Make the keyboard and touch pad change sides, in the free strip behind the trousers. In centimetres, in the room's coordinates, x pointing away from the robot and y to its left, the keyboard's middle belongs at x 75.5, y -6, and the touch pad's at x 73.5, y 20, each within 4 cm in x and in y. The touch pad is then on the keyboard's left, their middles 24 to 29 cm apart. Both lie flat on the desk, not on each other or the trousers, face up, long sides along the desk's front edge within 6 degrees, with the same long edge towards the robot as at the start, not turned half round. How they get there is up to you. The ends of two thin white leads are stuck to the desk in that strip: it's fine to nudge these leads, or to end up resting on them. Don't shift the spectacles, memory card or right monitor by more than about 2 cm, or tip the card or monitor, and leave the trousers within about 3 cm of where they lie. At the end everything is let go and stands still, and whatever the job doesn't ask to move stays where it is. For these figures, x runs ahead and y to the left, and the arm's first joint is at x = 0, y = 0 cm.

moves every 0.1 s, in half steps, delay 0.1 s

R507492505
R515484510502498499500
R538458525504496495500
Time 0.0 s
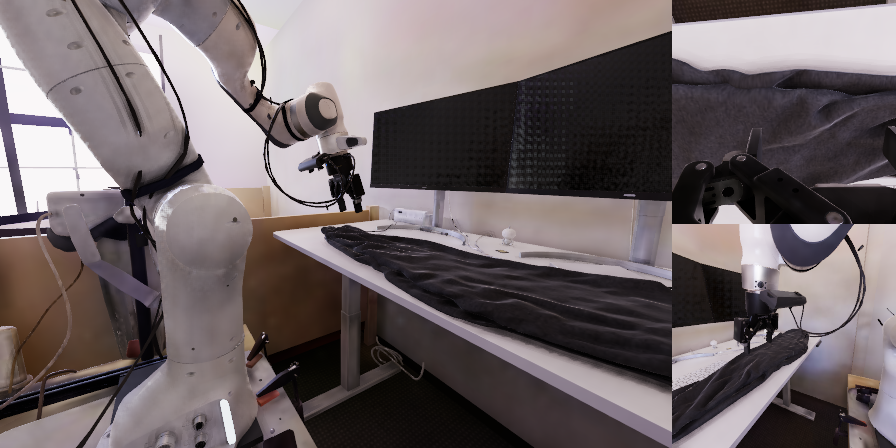C510 R513528442524597505455506589088e430439343

R560434540508494493500
R592404557509492491500
R615384569510488490500
R627376579510488490500
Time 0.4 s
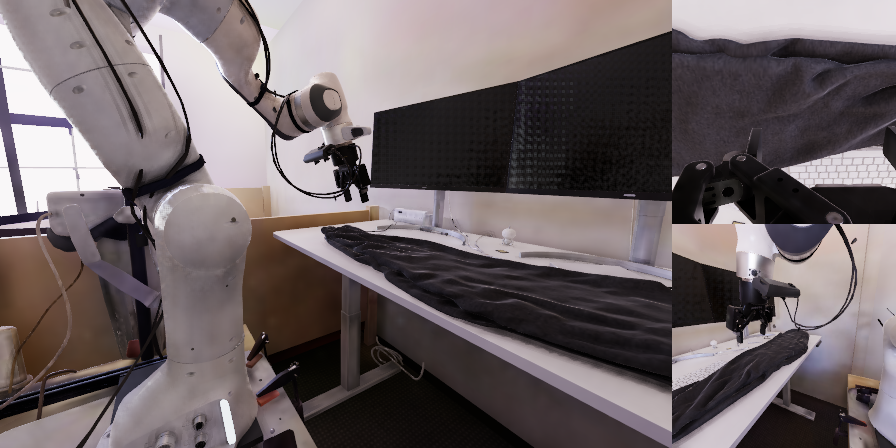C510 R520519447527596510454504589088e433438345

R632374583511486492500
R621386575508488493500
R610398568506488494500
R582426551503490496500
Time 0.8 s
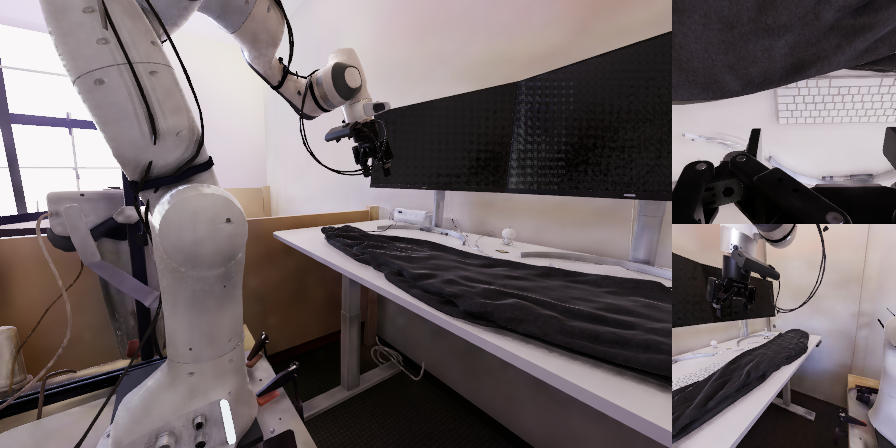C510 R536501458532593519449500586088e442437350

R560446535499492498500
R536468519497494499500
R523480508495496498500
R513486500495498498500
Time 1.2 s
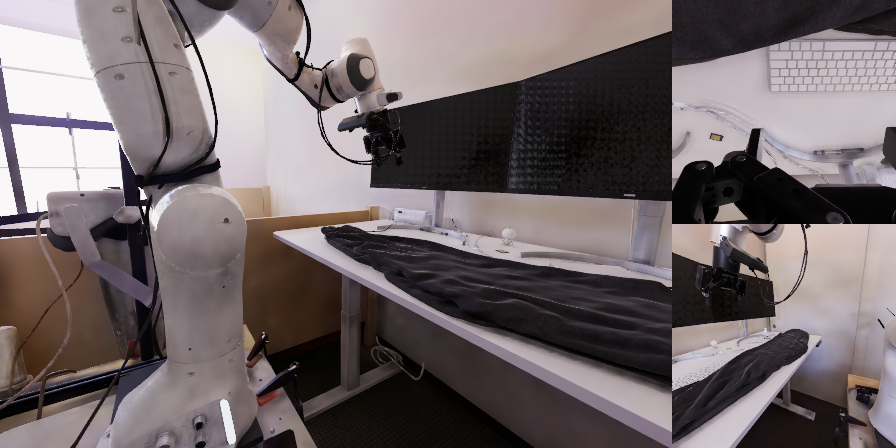C510 R544495464533592523447498585088e449436354

R509488495495498498500
R507490496
R506490494
R507492496
